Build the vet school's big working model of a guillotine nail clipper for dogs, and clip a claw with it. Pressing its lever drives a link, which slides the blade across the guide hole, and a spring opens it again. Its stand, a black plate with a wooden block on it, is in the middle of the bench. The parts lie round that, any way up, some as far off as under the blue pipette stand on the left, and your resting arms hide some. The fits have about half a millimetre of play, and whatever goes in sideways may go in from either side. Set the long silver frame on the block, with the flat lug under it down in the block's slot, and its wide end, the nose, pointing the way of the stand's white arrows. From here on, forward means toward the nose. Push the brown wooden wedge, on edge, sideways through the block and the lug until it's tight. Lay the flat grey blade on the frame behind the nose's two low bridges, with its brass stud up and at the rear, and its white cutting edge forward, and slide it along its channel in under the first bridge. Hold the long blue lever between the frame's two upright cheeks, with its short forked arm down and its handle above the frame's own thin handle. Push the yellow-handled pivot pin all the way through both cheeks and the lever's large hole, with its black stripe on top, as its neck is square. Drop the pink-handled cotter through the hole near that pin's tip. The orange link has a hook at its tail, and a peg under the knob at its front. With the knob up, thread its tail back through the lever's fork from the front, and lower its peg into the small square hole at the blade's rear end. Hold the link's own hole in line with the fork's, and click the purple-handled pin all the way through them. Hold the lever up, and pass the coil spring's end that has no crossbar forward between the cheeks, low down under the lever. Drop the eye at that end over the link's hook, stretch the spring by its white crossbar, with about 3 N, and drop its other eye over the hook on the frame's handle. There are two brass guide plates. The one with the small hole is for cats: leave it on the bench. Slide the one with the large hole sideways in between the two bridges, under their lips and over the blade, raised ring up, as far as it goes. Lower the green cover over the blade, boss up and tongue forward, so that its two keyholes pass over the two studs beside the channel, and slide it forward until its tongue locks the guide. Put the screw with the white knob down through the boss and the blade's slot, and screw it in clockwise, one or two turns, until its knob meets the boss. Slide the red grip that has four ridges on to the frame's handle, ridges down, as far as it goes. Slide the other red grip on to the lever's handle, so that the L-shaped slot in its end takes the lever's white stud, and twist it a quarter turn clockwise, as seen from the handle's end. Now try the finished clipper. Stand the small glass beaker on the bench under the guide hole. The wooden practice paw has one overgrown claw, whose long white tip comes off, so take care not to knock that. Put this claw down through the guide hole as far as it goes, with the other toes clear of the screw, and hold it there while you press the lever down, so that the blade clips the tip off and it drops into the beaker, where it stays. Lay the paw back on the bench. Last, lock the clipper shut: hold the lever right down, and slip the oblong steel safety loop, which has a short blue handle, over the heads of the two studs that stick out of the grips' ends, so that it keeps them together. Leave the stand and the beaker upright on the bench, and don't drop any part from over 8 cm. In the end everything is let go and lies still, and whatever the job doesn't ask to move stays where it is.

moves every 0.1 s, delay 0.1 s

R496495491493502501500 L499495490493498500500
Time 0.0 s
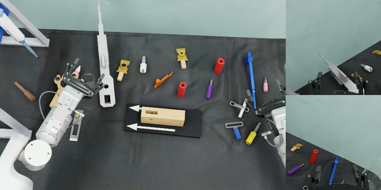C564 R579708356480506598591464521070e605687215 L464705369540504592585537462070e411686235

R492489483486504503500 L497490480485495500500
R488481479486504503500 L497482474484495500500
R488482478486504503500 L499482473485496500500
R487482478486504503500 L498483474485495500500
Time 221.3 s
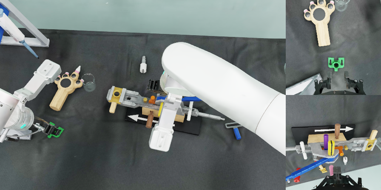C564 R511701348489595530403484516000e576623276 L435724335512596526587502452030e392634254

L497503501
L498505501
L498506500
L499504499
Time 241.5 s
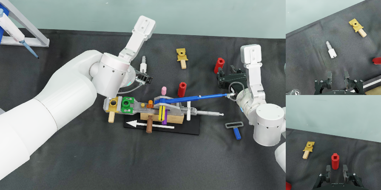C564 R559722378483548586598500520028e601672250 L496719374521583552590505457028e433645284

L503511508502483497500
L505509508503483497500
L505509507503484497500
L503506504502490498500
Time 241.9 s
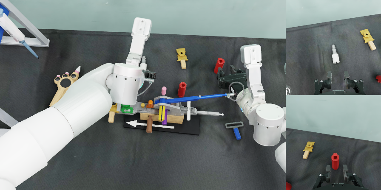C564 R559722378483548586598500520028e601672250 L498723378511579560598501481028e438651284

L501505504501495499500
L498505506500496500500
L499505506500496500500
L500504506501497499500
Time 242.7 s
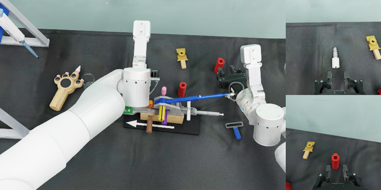C564 R559722378483548586598500520028e601672250 L500728381506578562600499492028e445655284

L498499502
L499498502
L499498501
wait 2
L498499501
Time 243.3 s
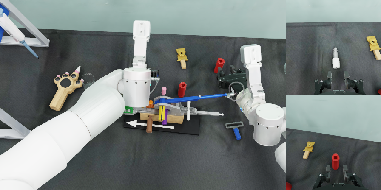C564 R559722378483548586598500520028e601672250 L499728381505578562600499493028e446655284

hold
hold
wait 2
R498504508 L500506505500499501500
R496507514 L500512509
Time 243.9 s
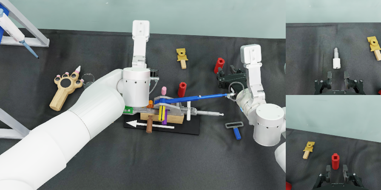C564 R558722378482548586598500520028e600672250 L499728382505578563600499493028e446655284

R497507514 L502514508
R499505509 L501511504499499501500
R500504508 L501510503
R500505508 L502509503
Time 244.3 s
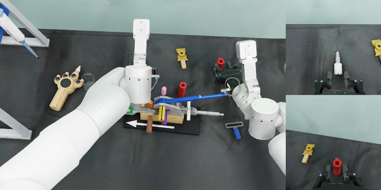C564 R557724383482548586598501520028e595672254 L499732385503578563600500495028e453656284

R500505508 L500509503
R500505507 L500508502
R501503504 L501506500
R500503504 L501507501
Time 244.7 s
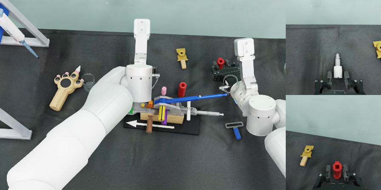C564 R556726385482548586598501520028e592671256 L499734387503578563600500495028e457656284

R500504506 L501508502
R500503505 L501507501
R501501503 L501505499
R502501501 L501503498
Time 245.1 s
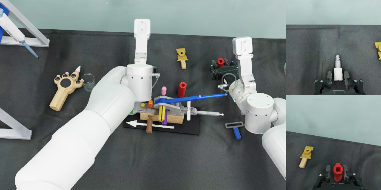C564 R556726387482548586598501520028e590671258 L499735388503578563600500495028e460657283

R502501500 L500503498
R502501500 L500503498
R502501500 L500503499
R502501500
R502501500
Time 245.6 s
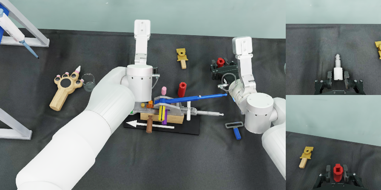C564 R556726387482548586598500520028e590671258 L499736388503578562600500495028e460657283

hold
hold
hold
R500500500499500500480 L500500500500500500479
R500500500499500500480 L500500500500500500479
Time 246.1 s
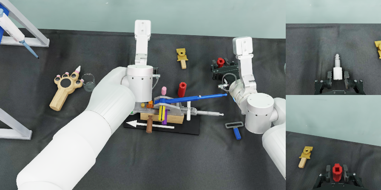C564 R556727387483548586598500520024e590671258 L499736388503578562600500495024e461657283

R500500501500500500487 L500500500500500500488
R500500500500500500489 L500500500500500500490
R499500500500500500489 L500500500500500500490
R498500500500500500489 L500500500500500500490
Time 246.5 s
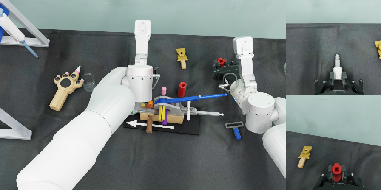C564 R557727387483548586598500520019e590671258 L499736388503578562600500495018e460656283

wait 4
R500489500 L500490500
R502478500 L500480500
R505466500500499498490 L498476500500504503490
R507462500498498495490 L498478498499508506490
R506467501499498496490 L497484499499507506490
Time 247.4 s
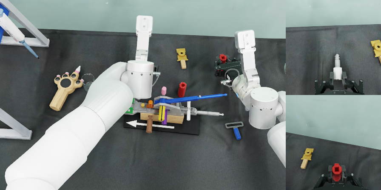C564 R557719386483551584598498521019e594668258 L499730386503579561599504490018e456654284

R507475500498497491490 L496487498499509508490
R509483496494496486490 L496489495497513510490
R508486497494495484490 L496488495497514511490
R509491497495494484490 L495486496498514512490
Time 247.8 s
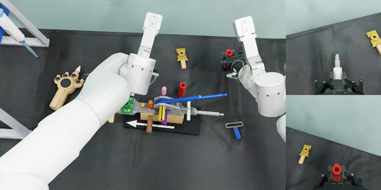C564 R560711385488560579595484526019e598662260 L498726384502582557595516474018e453649286

R508498496494494484490 L496487495498514511490
R509500496494494484490 L495487496498514511490
R509502496494493484490 L495488495498514512490
R510504495494493484490 L495488494498514512490
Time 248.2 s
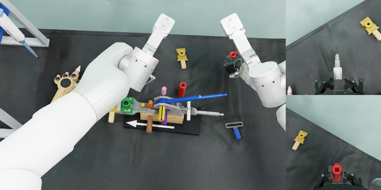C564 R563712382495569572586466538019e598655263 L496722381500584554584530454018e451643287

R510504495494492484490 L496488494497514511490
R509503495494491484490 L495487494498513511490
R511501495495490485490 L495487494499514512490
R511500495495489486490 L496488492498514512490
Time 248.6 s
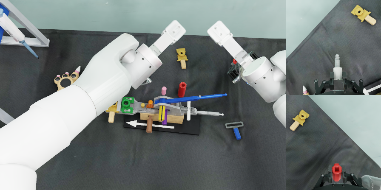C564 R566714379503576565571453553019e597649266 L495719378496586551566540437018e450636288

R513498494495489486490 L495488492498514512490
R514496494496488487490 L496487493498514512490
R513494493496486489490 L496487492499514512490
R512493492496485490490 L497487491499514512490
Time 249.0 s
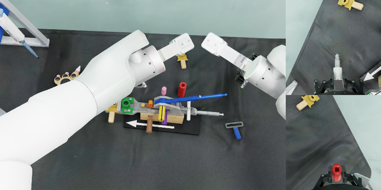C564 R570715376506580559550446568019e598641268 L493715374491587549543548423018e451628288

R513490492497484491490 L497488490498514512490
R512490491497484492490 L497487491499514512490
R513490491497484492490 L498488490499514513490
R512490490497483493490 L498488489499514513490
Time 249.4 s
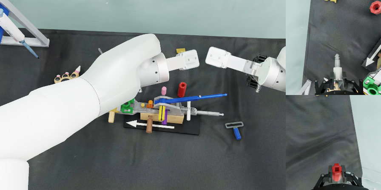C564 R574712372503583556525445580019e603634266 L491711370485586549518551416018e452619287

R512490490498483494490 L499488489499514512490
R512490490498483495490 L498488489499514512490
R511491489498482496490 L498489489499514513490
R511492490499482496490 L498490488499514513490
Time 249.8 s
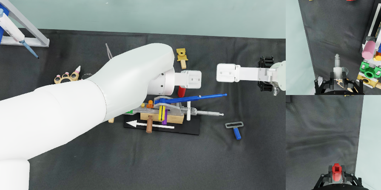C564 R577709367495585552498448585019e608628263 L490707365480584551491550414018e455611286

R511494489499483495490 L498491489498513513490e500491497
R509495489499483495490 L498491489498513513490e497494498
R508496489499482496490 L501495488498513511490
R508498489499483496490 L500495489498514512490
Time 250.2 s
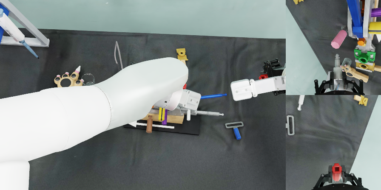C564 R580707362487587548471450582019e612625259 L489704360474580553465544417018e457607284

R509499489500483496490 L499495490498514513490
R509500490500483496490e508502492 L499495491498513513490e500495498
R509501490501483496490e507503493 L499496491497513513490e497499500
R507502490501483496490 L500500489496513511490
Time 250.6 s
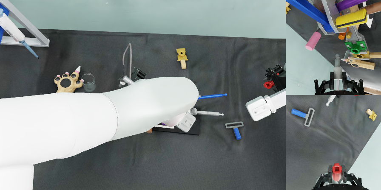C564 R582707358480588544447453571019e615624256 L488702357469576557441532426018e459603283

R507503490501483496490 L501500491497514511490
R506502492502484496490 L499498493498513512490
R506502495501491498490 L499499495499507507490e494503502
R504502495501492498490 L500499496499507506490e489506504
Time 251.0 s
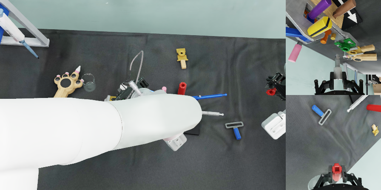C564 R583708353474588539429455554019e616624254 L488701354467572561424518438018e461601282

R504502495501489497490 L501503493497508506490
R504502494501489498490 L501502493497508507490
R504502496502489498490 L500500495498509508490
R504503495502488498490 L499500496498510509490e493504502
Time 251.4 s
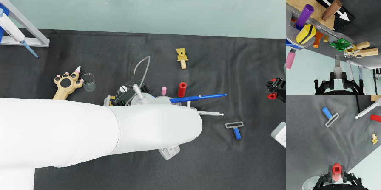C564 R584709351471588537420457541019e617624254 L488702351468572562417509446018e460602282

R504503495501489498490 L499500495498509508490e489508504
R504502497500495499490 L501504495498503503490
R503501499 L502502497
L502500499
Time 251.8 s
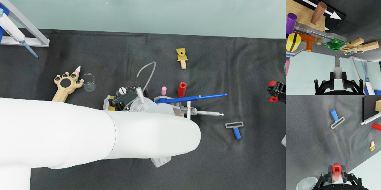C564 R584710350469588535415458531019e617624254 L487702350467570563412500453018e458603283

hold
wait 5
L502502499
L504504499
L504504498501500501490
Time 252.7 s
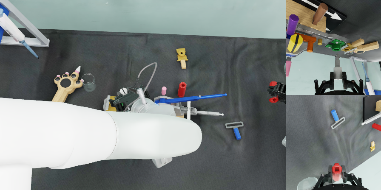C564 R585710350469588535415458531019e617624254 L488703350467570564412500453018e458603283

L501504499e492514506
L500505500e487516506
L499508498
L500504499
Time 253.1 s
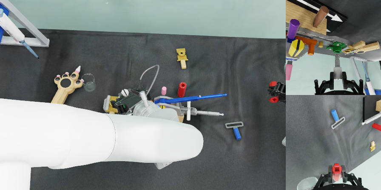C564 R585710350469588535415458531019e617624254 L489704350466569564411500454018e457607284

hold
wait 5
L500501500500500500507
L500502500
L500502500
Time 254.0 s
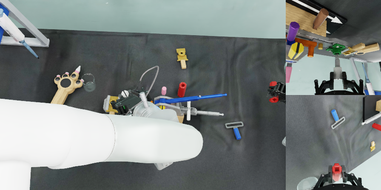C564 R585710350469588535415458531019e617624254 L489705349466569564412500453019e456608285

L500502500e494507502
L501503500e493508503
L500505499
L500503499
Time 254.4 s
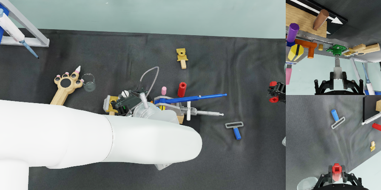C564 R585710350469588535415458531020e617624254 L489706350466569564412500453019e455610285

L500502500
L500503500
L500504500
L500504500
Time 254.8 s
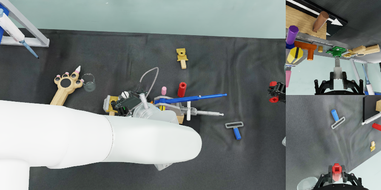C564 R585710350469588535415458531020e617624254 L489707350466569564412500453019e455611286

L500503500
L500503500
L500504500e496506502
L500504500e496506502
